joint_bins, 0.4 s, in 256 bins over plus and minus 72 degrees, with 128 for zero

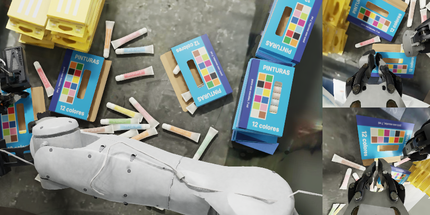R joints -26 -108 -9 -58 -54 -18 54, 320 259 24, 19 37 -91, 90 29 31, 5. L joints 28 -23 1 -82 48 -40 -4, 394 313 32, 20 -54 -82, -94 -34 0, 0. Camera 234 4 1051, 16 2 -99, 13 -99 0

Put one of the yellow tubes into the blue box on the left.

127 128 130 128 127 127 129 10 128 128 128 128 128 128 128 0
